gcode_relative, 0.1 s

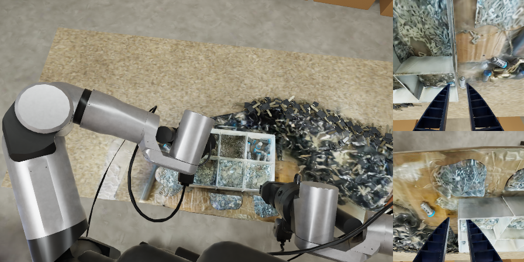R 333 -122 51, 33 7 -94, -21 98 0, 27. L 386 146 53, 33 9 -94, -23 97 1, 27. Camera 129 62 845, 34 10 -94, 33 -94 2

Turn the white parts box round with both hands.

T1 G91 G1 X-0.5 Y0.2 Z5.9 A0.0 B0.0 C0.0 S27.5
T2 G91 G1 X0.0 Y-0.1 Z5.8 A0.0 B0.0 C0.0 S27.4
